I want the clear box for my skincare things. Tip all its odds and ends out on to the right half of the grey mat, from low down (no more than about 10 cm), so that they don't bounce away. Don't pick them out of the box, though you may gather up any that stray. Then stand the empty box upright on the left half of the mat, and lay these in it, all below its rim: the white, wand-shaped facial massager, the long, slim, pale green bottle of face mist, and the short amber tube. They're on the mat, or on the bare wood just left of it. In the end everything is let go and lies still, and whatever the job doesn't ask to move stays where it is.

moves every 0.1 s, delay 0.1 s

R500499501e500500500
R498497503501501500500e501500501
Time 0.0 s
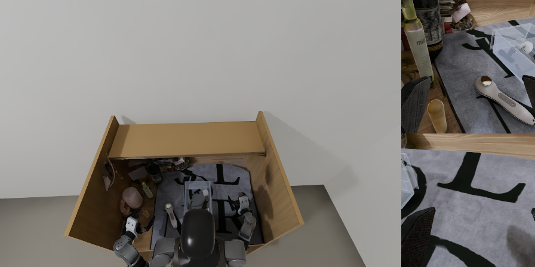C550 R550757355474528592596502527082e543750272 L433736322541527587591494459082e446744257

R497494506502501501500e501500502
R495489509504502501500e502500503
R492485512506502502500e503500504
R489483513506502503500e504500504
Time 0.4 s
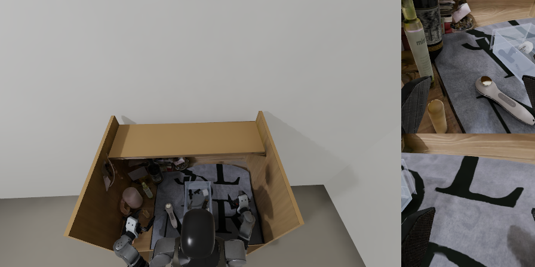C550 R550756357476527593597501525082e543750273 L433736322541527587591494459082e446744257

R486481514507502504500e504499506
R484479515506503505500e505499506
R482479514506503505500e505499507
R479480513505503506500e505499508
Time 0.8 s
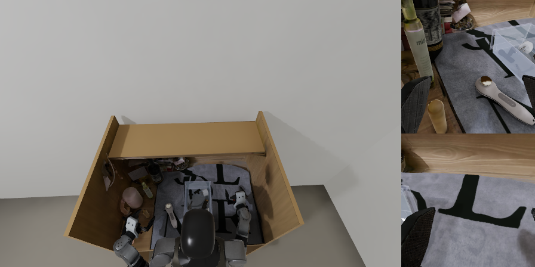C550 R546749362479518596598503521082e545750274 L433736322541527587591494459082e446744257

R477482511504503506500e505499508
R476483509502503507500e506499509
R474486507501502507500e506498509
R473490504499502506500e505498509
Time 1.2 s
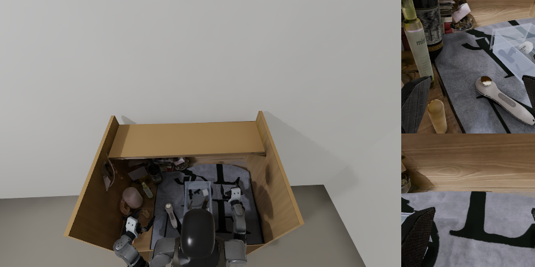C550 R539743366483513598598508516082e547750277 L433736322541527587591494459082e446744257

R472494501497502505500e505498509
R472497497495501505500e506498509
R472500494494501504500e506497509
R473503491492501502500e505497509
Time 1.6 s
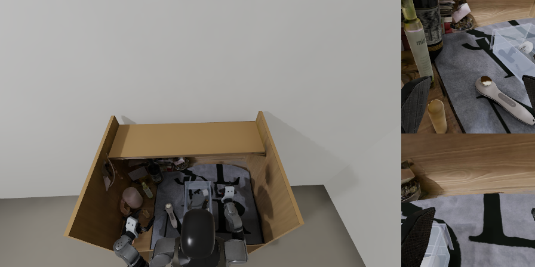C550 R530741367486515598598514512082e549749280 L433736322541527587591494459082e446744257

R474506489491500501500e505497509
R475509486490500499500e505497508
R478511484490500498500e505497507
R480512482490499496500e504497507
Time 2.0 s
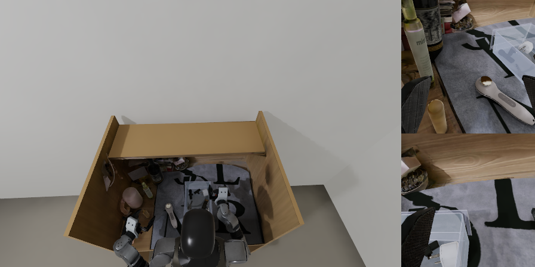C550 R522744363487526596598515509082e551748283 L433736322541527587591494459082e446744257

R484513481491499495500e504497506
R487512481491499494500e504497506
R490511481492499493500e504497506
R492510482492499493500e503497506
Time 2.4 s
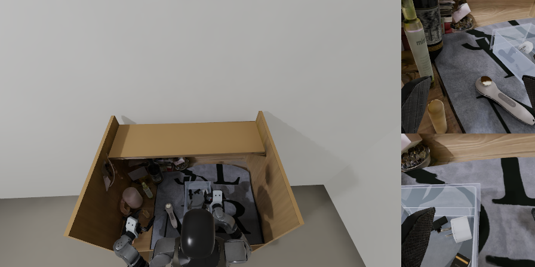C550 R516748357489537592599509508082e552747285 L433736322541527587591494459082e446744257

R495509484493499493500e503498505
R496508486494499494500e502498504
R498506489496500495500e502498503
R499504492497500496500e502499503
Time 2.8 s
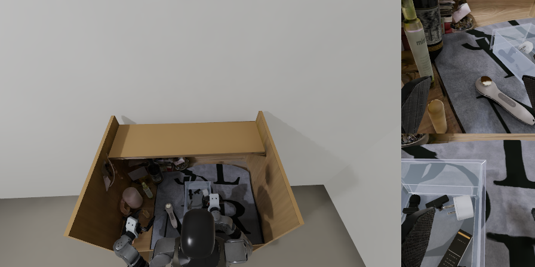C550 R514752351491546588600502509082e553746286 L433736322541527587591494459082e446744257

R500501496e501499502
Re500500501
hold
hold
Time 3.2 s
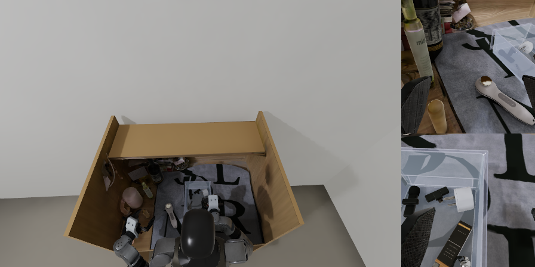C550 R514753349492548587600500509082e554746287 L433736322541527587591494459082e446744257

R501499501
R501499501
R501499501
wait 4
R499510500495501499460 L504502504497505504470
R498521500489503499460 L508503509494510507470
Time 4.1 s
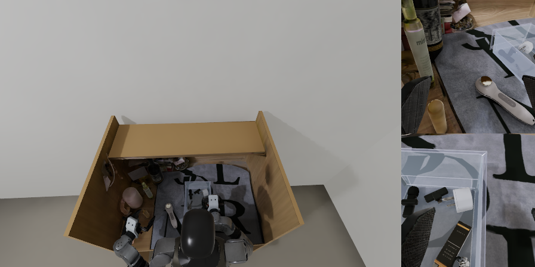C550 R514753350492548587600499509082e554746287 L433736322541527587591494459082e446744257

R499528499486504498469 L514506515490518513483
R501528499487503498488 L518509519487523516500e460473508
R501521499490502498500 L521512521485526519500e456466514
R501515499493502499500 L523514521485528519500
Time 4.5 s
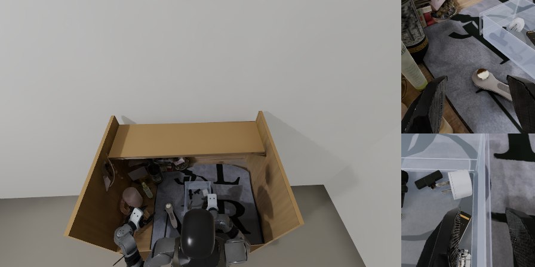C550 R514761350497560580600499505037e551747288 L438738328553547571579504439053e435737261

R500509499496501500500 L523514521486527520500
R500505500 L521515520487527522500
R500502500499500500464e494503496 L519516516488526523500e477457539
R500501500499500500464e493503496 L518517514488526523500e484453541
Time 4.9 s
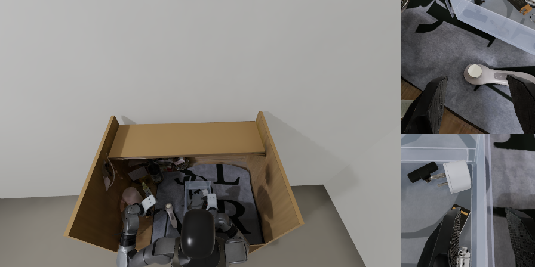C550 R514764349499563578600498504037e550747288 L447741334558568544554509416053e423726271

R501501500500500500480 L518515510491526522500
L516514508493525521500
L512516501495526521500
L508517498497528523500
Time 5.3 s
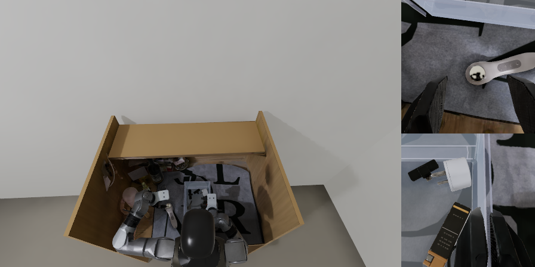C550 R514765349497564577600500504003e548748287 L454745339546587519519512402053e420712286

L505517494500531522500
L505514495503534520500e505496517
L503511493504535516500e503494511
Re494502497 L503508492504537514500
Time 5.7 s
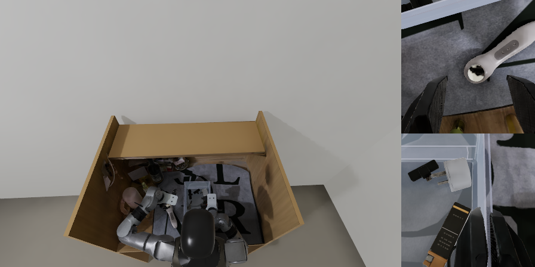C550 R514764349497564577600500504003e548748287 L458751337528596505478511403053e422710295

Re493503497 L501507490504537511500
L501505491505538508500
L500507491502536505500
L500510491500534504500e503498507
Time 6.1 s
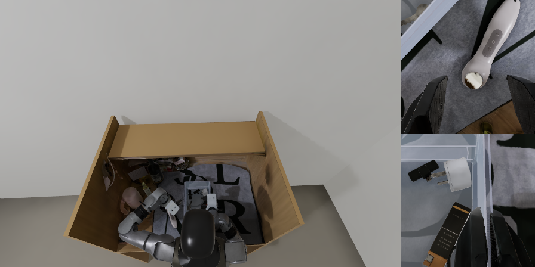C550 R514764349497564577600500504003e547748286 L460755331515599497432508428053e423710297

L499516494498527504500e505500511
L498522494496521505500
L499522497496513504500
L499515501498509503500
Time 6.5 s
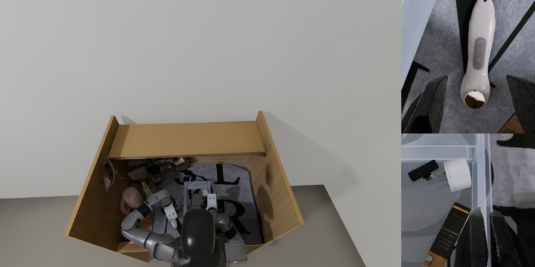C550 R514764349497564577600500504003e547748286 L459761328508599489413501451053e424711300

L497506504500504502500
Re495502498 L498500506e501494504
Re495501498 L499496507e500492503
L500496505
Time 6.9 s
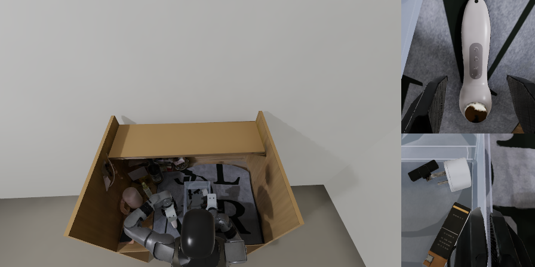C550 R514764349497564577600500504003e546749286 L459766326504599484409497458053e425714302

L501497504
L501496505503499499500
L501496505
L501497504
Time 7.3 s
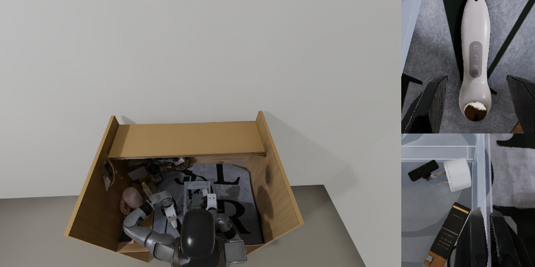C550 R514764349497564577600500504003e546749286 L459766327504599485409497458053e425712302

L501498503
L500499502
hold
hold
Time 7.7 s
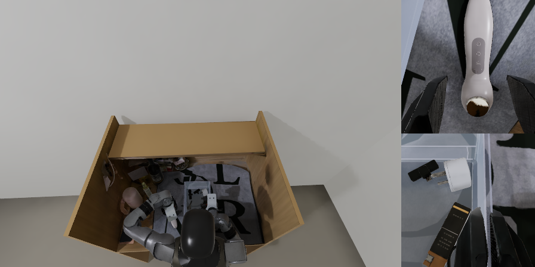C550 R514764349497564577600500504003e546749286 L459765328504599487409498458053e425712302

hold
R500496500 L499511499500499500500
R500491501 L498523498499498500500
R502483505501497498498 L497530497
R502476509502494496498 L498530497
R503472516503488493498 L498523498
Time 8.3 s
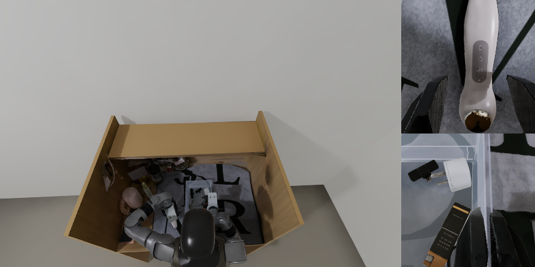C550 R516763350501563577600495503003e545749287 L459771328505599487410499456053e426714302

R506473521503484488498 L499518497
R511476524502484484498 L500511497
R513477525501486482498 L500506497e500497502
R514477526501489481498 L500503497499500500460e500495502
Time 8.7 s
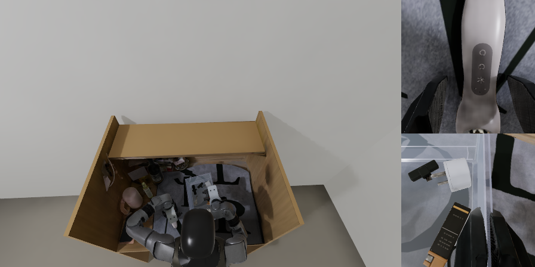C550 R519751359498559581595476520003e549741301 L458777328505599487410499456053e426717302

R517477527502493480498e519461531 L500503496499500500460
R520478526503497479498e518461526 L501503495499500500462
R521480526504500479498 L501502496499500500471
R515485521504501484498 L500502497499500500471
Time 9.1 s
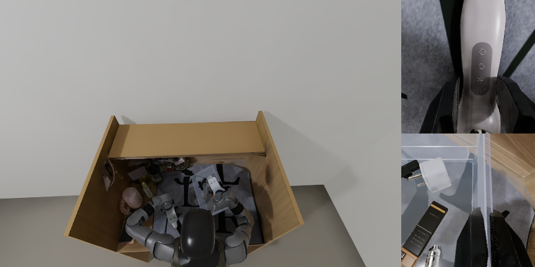C550 R527743368507555583582450526003e555729311 L458777328505599488410499456030e426716303

R518486519505503485498 L500502497499500500470
R517486515506504489498e508479507 L500502497
R512487512505503493498e510479506 L500502498
R506491507503502498498 L500501498
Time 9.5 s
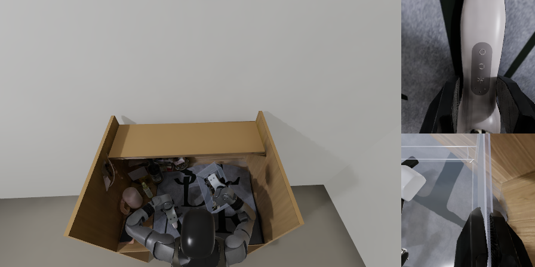C550 R531741373516551584572436525003e556723314 L458777328505599488410499456030e426716303

R498495504 L499501498
R500493504502502502498 L499501498
R501491504503502502498 L499501498
R501490505503502502498 L499501498
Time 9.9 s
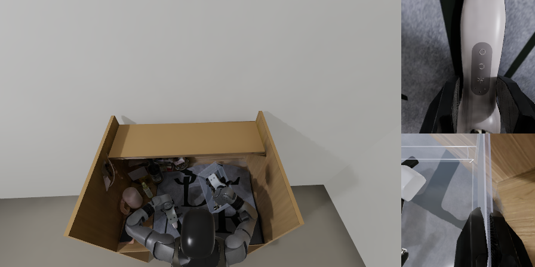C550 R533741373519550585570432524003e558721315 L458777328505599488410499456030e426716303

R501490504503502503498 L499501498
R501492504502502502498 L500501498
R501496502 L499501498
R501498501 L499501498
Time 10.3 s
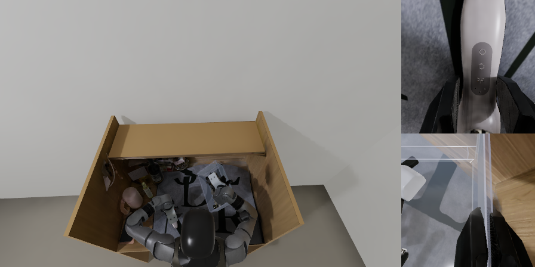C550 R533739374519548585571433522003e558720315 L458777328505599488410499456030e426716303

L500501498
L499501498
L499501498
L500501498
R505497504501499495498 L500493499
R510494508503499490498 L500484500
R519491513505500482498 L501469501500500499490
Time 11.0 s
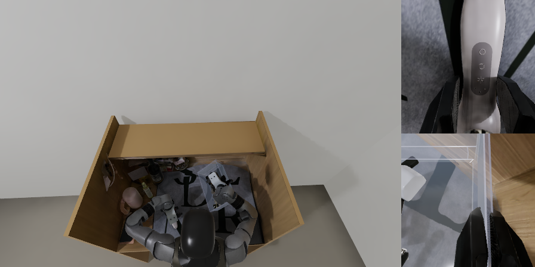C550 R533738375520547586570432522003e558719316 L458777327505599486410498456030e426715303

R524491514506501477498e507480503 L501458503
R525494513507500474498e508480502 L502451500503501497490
R524498512508499473498 L503448497503502496490
R518503509507498474498 L502450495503503495490
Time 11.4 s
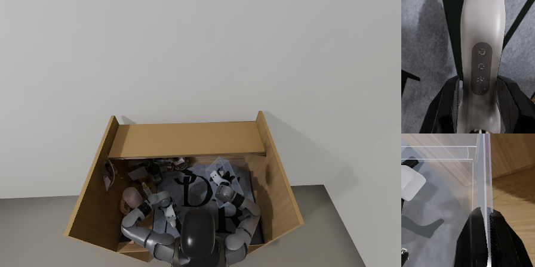C550 R541735379530535589550415517003e560713316 L457763326506599487410499456030e424708301

R516501509509498474498 L502453494503503495490
R513500507509497476498 L502461494504502496490
R510501505509496477498 L502467494504502496490
R505501503509495479498 L501476496503501497490
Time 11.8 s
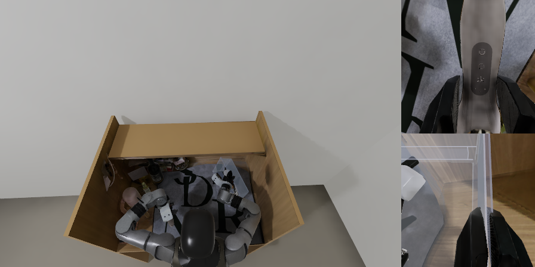C550 R545738382533520592524404512003e560713316 L457749324509599489409504458030e422700296

R501500502510495480498 L501482498503501498490
R497500500510494480498 L501489501e501490496
R495500499510494480498 L500494502e501491498
R495497497510494480498
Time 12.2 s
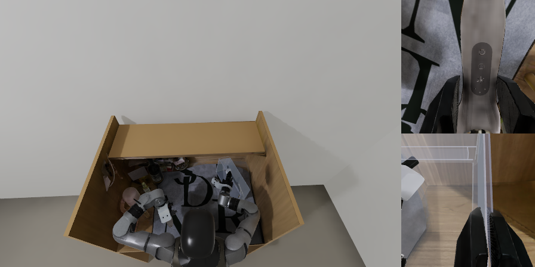C550 R545739382529507595505400506003e559715316 L457743322511599492408506460030e422697293

R494496496510494481498 L499502498
R493494494511493481498 L500498501
R492493493512493481498 L500497502
R492493492512493481498 L500498503
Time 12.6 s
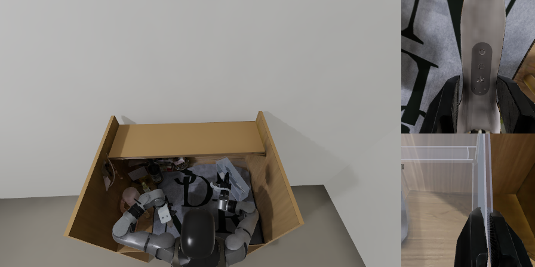C550 R541739380519491598484401495003e558717316 L457744322511599491409506460030e422696293

R492494492512494481498 L500498502
R493495491512494480498 L500498502
R493496490513494480498
R494495489513493481498
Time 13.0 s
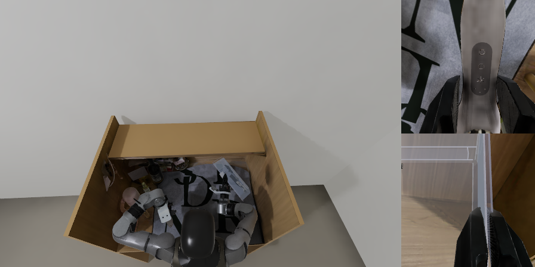C550 R538738378510480597469406483003e557719316 L457743322511599492409507460030e422696293

R493494489513493481498
R494489490511493485498
R496484492508494488498e510499494
R497486494505495493498e511498494
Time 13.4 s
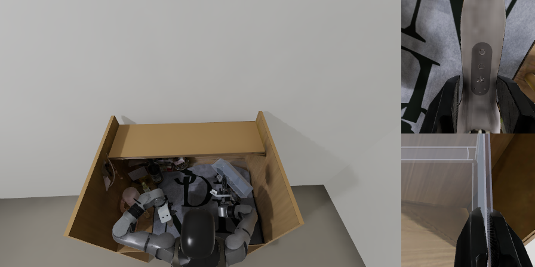C550 R536735375496466594454417468003e558721315 L457743323511599492409507460030e422696293

R497487495504496495498
R498492498502498497498
R500496499501500496498 Le501495500
R501499499501500497498 Le501495500
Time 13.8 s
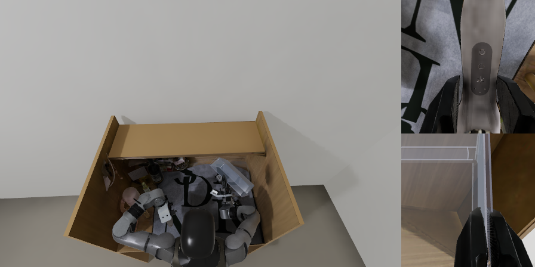C550 R534732374491463592454419463003e560720314 L457743323511599493409507460030e422696293

R502500499501501497498 L499503497
R501500499501500497498 L499505496
R501500499501500497498
hold
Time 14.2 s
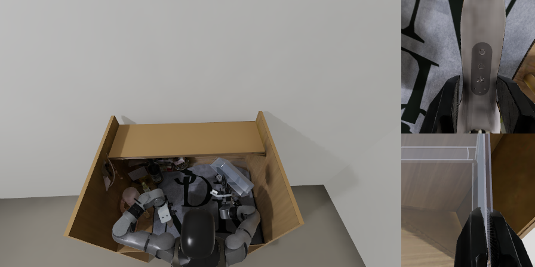C550 R534731374490463592453420463003e560720314 L457743322511599491409507459030e422695293

hold
hold
hold
hold
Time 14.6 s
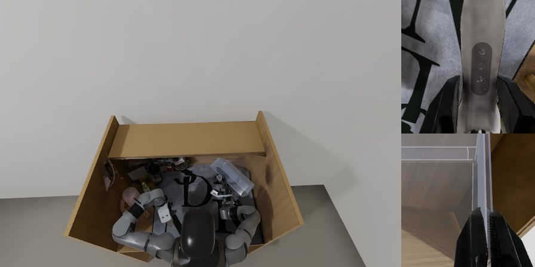C550 R534731374489463592452421462003e560720314 L457743322511599491409507460030e422695293

hold
hold
R497498499496499505498
R493495497492497510498
R486492495485496517498
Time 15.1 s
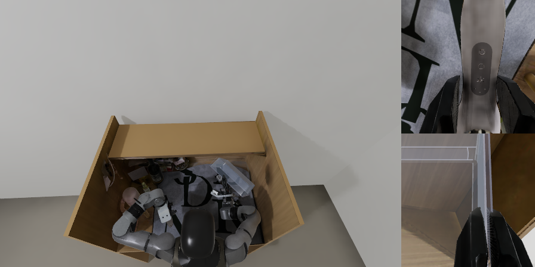C550 R535732374490464593452420463003e560719314 L457743322511599492409507460030e422695293

R482491493481495521498
R478491490476494524498
R477492488474493525498
R474493487473492524498
